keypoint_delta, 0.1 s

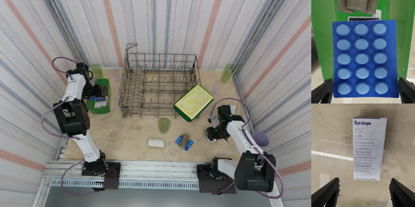R 327 886 339, -2 100 9, 99 1 16, 56. L -367 808 558, -1 99 16, 99 -1 11, 73. Camera 952, 0 84 54, 100 0 0

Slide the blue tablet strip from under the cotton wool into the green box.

R502513502496500501506500499 L499541496494501497504500497
